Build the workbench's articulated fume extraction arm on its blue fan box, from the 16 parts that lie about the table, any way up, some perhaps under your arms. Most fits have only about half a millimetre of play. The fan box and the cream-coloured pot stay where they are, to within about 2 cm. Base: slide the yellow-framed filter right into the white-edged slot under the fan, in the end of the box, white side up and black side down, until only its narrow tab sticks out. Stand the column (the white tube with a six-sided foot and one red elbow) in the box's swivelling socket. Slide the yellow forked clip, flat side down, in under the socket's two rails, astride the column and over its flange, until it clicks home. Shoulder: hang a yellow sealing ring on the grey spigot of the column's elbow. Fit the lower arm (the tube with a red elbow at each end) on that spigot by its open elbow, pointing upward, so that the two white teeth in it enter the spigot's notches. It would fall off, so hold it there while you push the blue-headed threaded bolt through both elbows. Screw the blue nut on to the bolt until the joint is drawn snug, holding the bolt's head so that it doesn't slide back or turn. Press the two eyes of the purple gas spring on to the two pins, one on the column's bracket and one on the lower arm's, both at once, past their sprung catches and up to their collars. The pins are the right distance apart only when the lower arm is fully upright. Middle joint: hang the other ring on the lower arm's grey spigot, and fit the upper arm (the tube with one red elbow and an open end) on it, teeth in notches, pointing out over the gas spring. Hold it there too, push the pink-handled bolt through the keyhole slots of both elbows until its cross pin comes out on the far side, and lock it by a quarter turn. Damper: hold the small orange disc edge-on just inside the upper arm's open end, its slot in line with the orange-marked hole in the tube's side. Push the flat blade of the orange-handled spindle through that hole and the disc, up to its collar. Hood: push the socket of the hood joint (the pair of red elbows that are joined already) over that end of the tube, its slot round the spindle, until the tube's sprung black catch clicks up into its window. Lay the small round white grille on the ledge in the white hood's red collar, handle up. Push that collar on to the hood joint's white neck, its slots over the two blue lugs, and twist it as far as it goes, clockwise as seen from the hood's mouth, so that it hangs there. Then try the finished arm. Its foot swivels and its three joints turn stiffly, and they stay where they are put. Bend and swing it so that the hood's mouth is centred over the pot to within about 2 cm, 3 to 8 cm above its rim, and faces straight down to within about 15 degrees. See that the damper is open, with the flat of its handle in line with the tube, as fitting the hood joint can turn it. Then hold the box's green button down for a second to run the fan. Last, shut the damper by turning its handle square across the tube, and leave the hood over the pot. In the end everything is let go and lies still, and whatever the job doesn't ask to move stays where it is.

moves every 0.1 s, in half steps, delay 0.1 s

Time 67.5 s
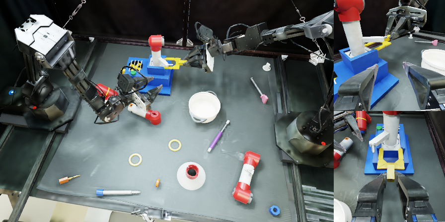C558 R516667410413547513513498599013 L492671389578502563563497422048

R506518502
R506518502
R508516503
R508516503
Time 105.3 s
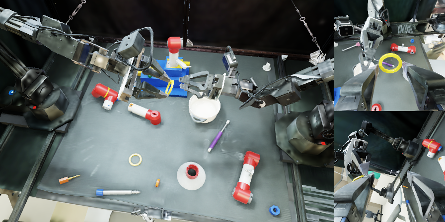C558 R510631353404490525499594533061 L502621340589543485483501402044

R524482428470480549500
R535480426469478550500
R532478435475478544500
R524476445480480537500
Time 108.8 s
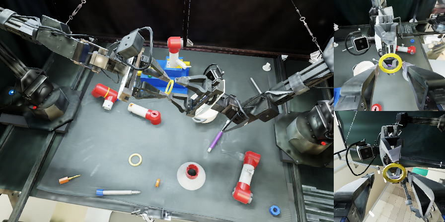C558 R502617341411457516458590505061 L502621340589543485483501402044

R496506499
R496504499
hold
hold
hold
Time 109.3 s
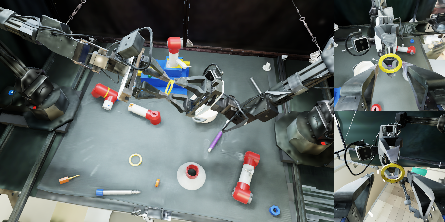C558 R501618341411458516458591506061 L502621340589543485483501402044

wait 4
R502500501501500498495
R500500500501500498495
R503496499500500500494
R502498501500500500494
R502496501500500500494
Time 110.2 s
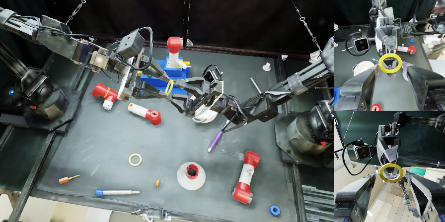C558 R501618341410459516459591506054 L502621340589543485483501402044

R502498501500500500494
R502498501500500500494
R502500501500500500494
R502498501500500500494
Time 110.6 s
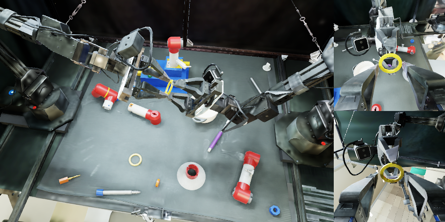C558 R501618340410459515459591506047 L502620340589542485482501402044

R502498501499500502494
R502498501499500502494
R502496501499500502494
R502498501499500502495
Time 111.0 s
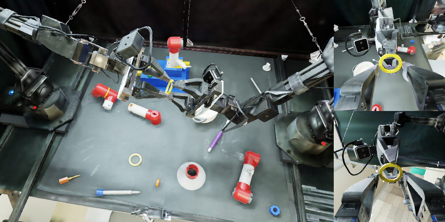C558 R501618340410459515460591506043 L502620340589542484482501402044

R502498501499500502495
R502498501500500500507
hold
hold
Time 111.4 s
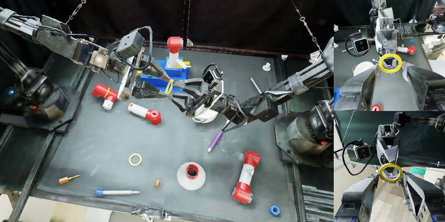C558 R501618341410459515459591506043 L502620340589542485482501402044

hold
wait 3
L500502500499500502516
L500502500499500502516
L503500499500500500509
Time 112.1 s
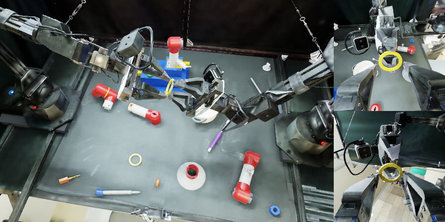C558 R501617341411458515458591506043 L502621340589543485483500401054

R498510499
R496510499
R496508499
R496508499
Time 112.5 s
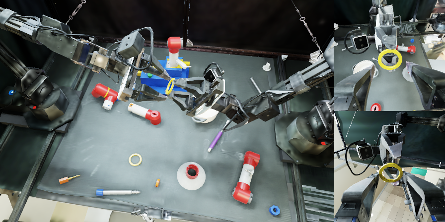C558 R502617341411458515458591506043 L502621340589543485483501401059

R498508499
R498506499 L493494502
L484490503
L466480507
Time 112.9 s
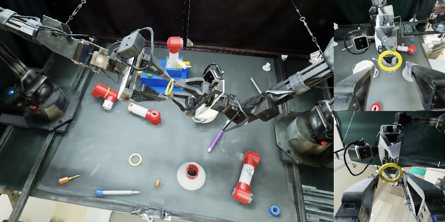C558 R501617341410459515459591506043 L502621340589543485483501401059

L454480509
L457484508
L463492508
L468494507
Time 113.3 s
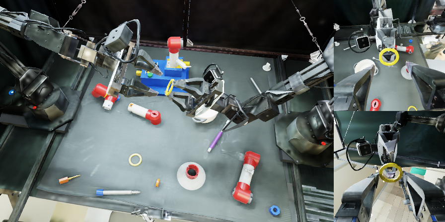C558 R501618341410459515459591506043 L496616341589542485483500401059

L472496507
L476498506
L479500505
L482502504
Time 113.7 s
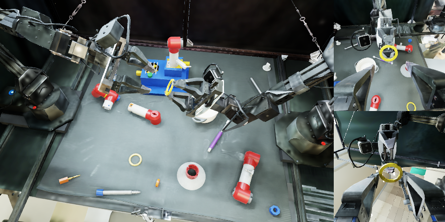C558 R501618341410459515459591506043 L492614342589542485483500401059

L484504503
L484504503
L485502505
L486502503
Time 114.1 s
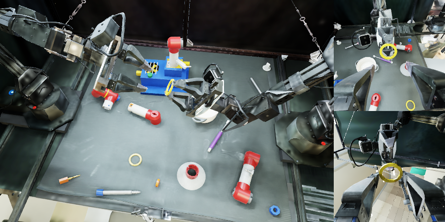C558 R501618341410459515459591506043 L489613342589542484483500401059

L490506503
L495510502
L495510502
L496510505
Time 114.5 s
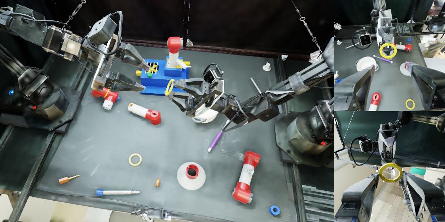C558 R501618341410459515459591506043 L489613342589542484483500401059

L497508503
L497506501
L497504501
hold
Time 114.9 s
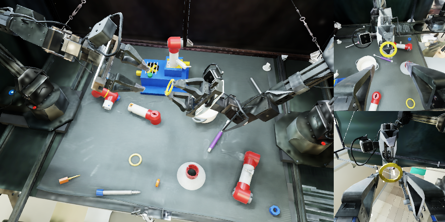C558 R501618341410459515459591506043 L488614343589543485483500401059

hold
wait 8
R521496512508502501500 L515504516498488506500
R545492523517506500500 L529508532498478512500
R582486532528510499500 L544508554496464516500
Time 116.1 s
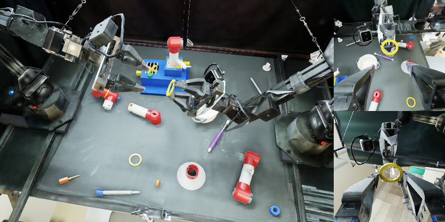C558 R504618342410459515460591511043 L490616344588546489487500401059

R604486536534510500500 L553506572496452518500
R612494532546512497500 L550506578496450518500
R610504531555516494500 L547508577495450515500
R585512531563518491500 L543514581495448513500
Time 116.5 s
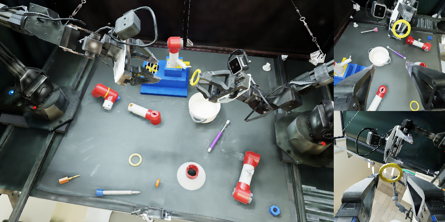C558 R523616348410457511464585539043 L497619356582556512516497401059

R559518530565518490500 L541520585495444513500
R535524534566516488500 L536528590498440512500
R521528537566516488500 L530532592499440508500
R513530547564516487500 L526534588501444504500
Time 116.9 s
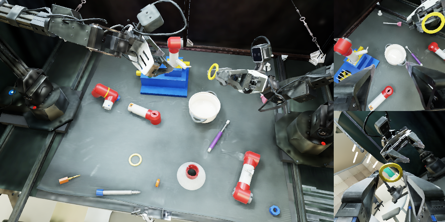C558 R531618355409460503476561575043 L503625370568564537549498413059

R509534552562516486500 L521534582501448503500
R505536563563516485500 L516536580504450499500
R505536568564514483500 L513534581505448498500
R507542579564512481500 L511532576508452496500
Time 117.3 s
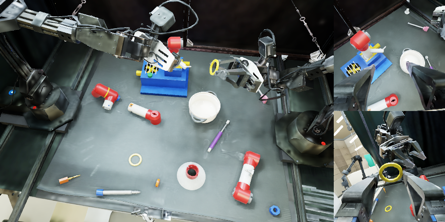C558 R533624363405467499488531594043 L506633382554565554571499429059

R510546589565512479500 L508528573508456495500
R505550604563510478500 L506518560509464493500
R496552616563510478500 L504512555508468495500
R475548621552508480500 L502502535506482496500
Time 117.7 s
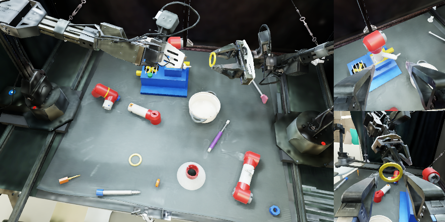C558 R534632379402482496498489599043 L507640392540562568586501449059

R456542620543506482500 L501492522504490495500
R443536616536504483500 L502488511502496494500
R438534613533506486500 L501488509
R439528597527506491500 L502490507
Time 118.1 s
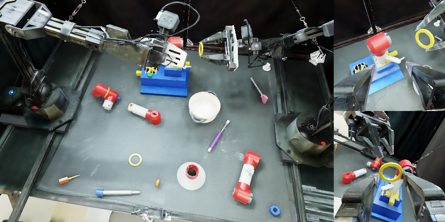C558 R526641403400496496498459591043 L507641395537560571588501453059

R440522576522504493500 L502488507
R443510541512502496500 L502490507
R445498516 L500492506
R463492503 L499494502
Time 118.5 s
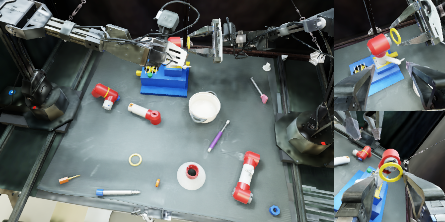C558 R518645412400501498498450586043 L507640396537560571588501453059

R480492501 L500494500
R492490504 L500496500
R496490505 L500496500
R494490504
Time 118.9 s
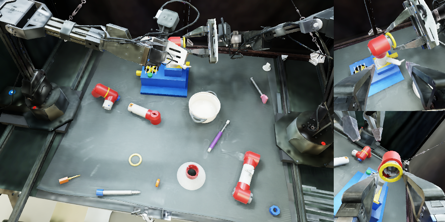C558 R516645412400501497497449586043 L507640396537559571589500454059

R494490504
R495492502
R496496499
hold
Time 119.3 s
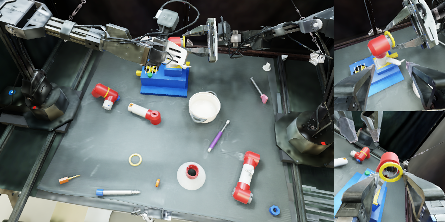C558 R515644412400500498498450586043 L507640396537559571589500454059

hold
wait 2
R501500496499500502500
R505500493499504504500
R505500493
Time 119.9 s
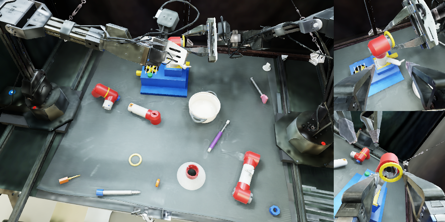C558 R515644412400499499499450587043 L507640396537559571589500454059

R503502492
R502500494
R504500495
R502500494
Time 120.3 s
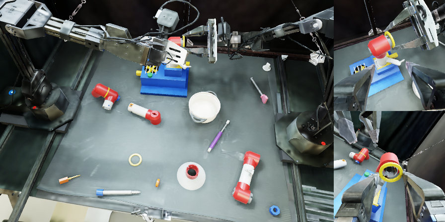C558 R515644412400498500501451587043 L507640396537559571589500454059

R504498495
R501498496
hold
hold
hold
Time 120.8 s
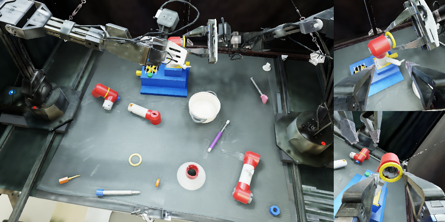C558 R515644412400498500501451587043 L507640396537559571589500454059

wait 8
R500500500475500497500
R498500499450500497500
R496502499463498497500
R496500501485500499500
R495500502522500499500
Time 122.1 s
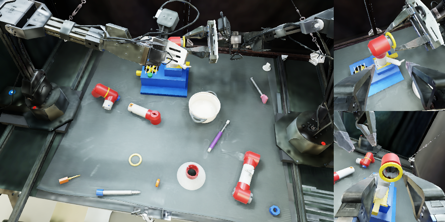C558 R515644411400499500500470595043 L507640396537559571589500454059

R495498502547500500500
R494498504561500501500
R496496505563500502500
R494498504540500502500
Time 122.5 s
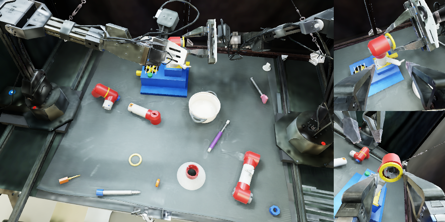C558 R515644411400500499500439579043 L507640396537559571589500454059

R493500502515500501500
R493498502478500501500
R492500504451500499500
R496500505462500499500
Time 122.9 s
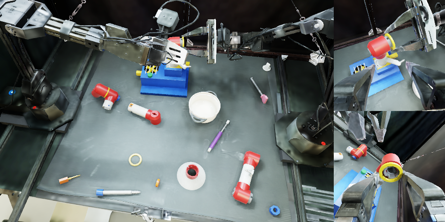C558 R514644411400499499500441581043 L507639396537559571589500454059

R496500505485500499500
R496500505
R495502502
R495500502
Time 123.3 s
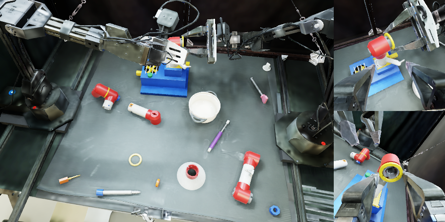C558 R514644411400499500500451587043 L507639396537559571589500454059

R497500503
hold
hold
hold
hold
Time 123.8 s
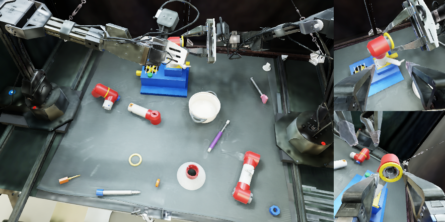C558 R514644411400500500500451587043 L507639396537559571589500454059

hold
R498500499475500497500
R498496499453500494500
R500498500466500494500
R501494503489500496500
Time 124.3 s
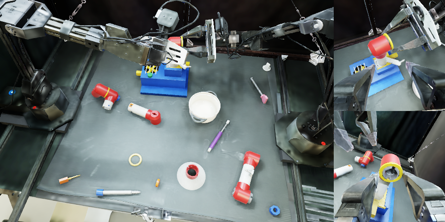C558 R513644411400502499499470595043 L507639396537559571589500454059

R502494505523500500500
R502494505551500501500
R503498503563500502500
R502498501565500502500
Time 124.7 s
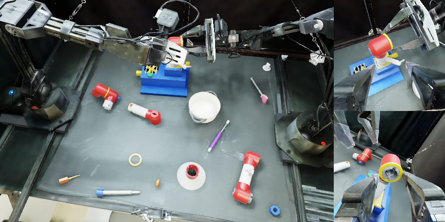C558 R513644412400502499498452588043 L507639396537559571589500454059

R503498499542500502500
R503500497516502502500
R504500499479502499500
R506498502451502499500
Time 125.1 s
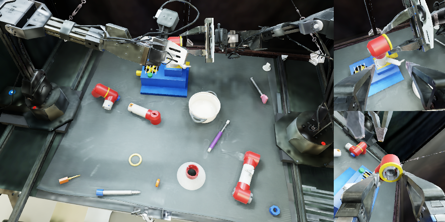C558 R513644412400502499498435576043 L507640396537559571589500454059

R506498500462502499500
R506498502485502499500
R506498502
R506498502
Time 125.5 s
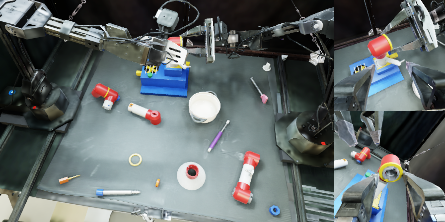C558 R513644411400502499498451587043 L507640396537559571589500454059

R506498502
R506498502
R505496504
R506496502
R504498501
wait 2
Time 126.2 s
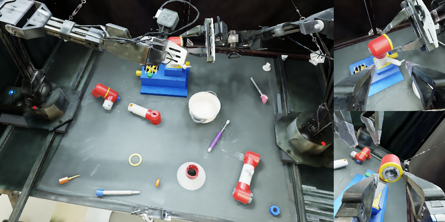C558 R513644411400502499498451587043 L507640396537559571589500454059

hold
R502500501502500501500
R502498501503502503500
hold
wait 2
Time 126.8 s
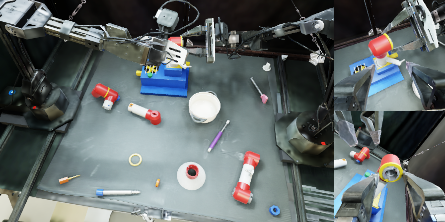C558 R513644411400501500499450586043 L507640396537559571589500454059

hold
hold
hold
R498500499500498500514 L478494507495504509500
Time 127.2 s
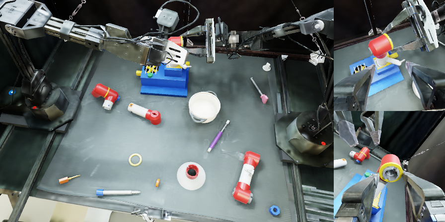C558 R513644411400501500499449586043 L507640396537559571589500454059

R500502500500500500512 L456490510490510516500
R500502500500500500506 L429482515485520522500
L409484516482526527500
R516504502 L399484510478532526500
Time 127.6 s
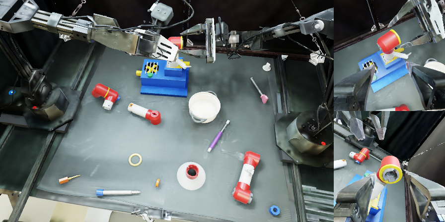C558 R513643411400500500500449586054 L498637397536567564583507445059

R532504501 L395488502477536523500
R554500498 L397492490477542517500
R567498492503500497500 L400496483478544513500
R532484465513500492500 L405498474483546507500
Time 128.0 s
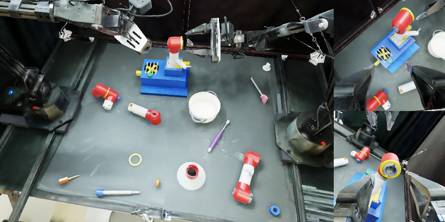C558 R519643411400500500500449586054 L479633397540579546566510425059

R491472437523498485500 L409500469484548503500
R464466412528496482500 L418504462486548497500
R460466405530496483500 L424508462489546494500
R463466403536500483500 L440508461493542491500
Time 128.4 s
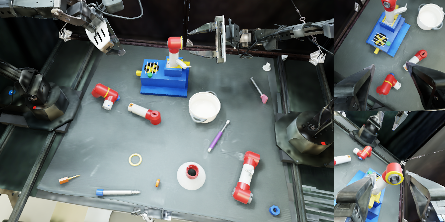C558 R519636402400508501496437578054 L462631392551582526539504408059

R463468403540502485500 L454510464495536492500
R460476405542504485500 L470510472496526492500
R459486408542504485500 L480512478496520494500
R463500414540504485500 L492512487496512499500
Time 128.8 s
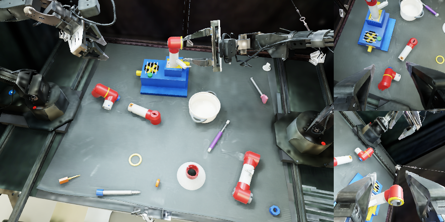C558 R512629385401515505491419558054 L453630386561578513518502402059

R467508414537502481500 L502512494
R476522408533500478500 L508512496
R482528404532496476500 L508510496
R493542397528492470500 L509510499
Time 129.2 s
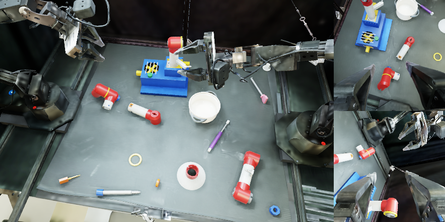C558 R507628369403523511482408535054 L452631386563577510515501401059

R502550390527488465500 L510510497
R514556384527482461500 L507508498
R524560381528480459500 L504506499
R536558383530476460500 L503504499
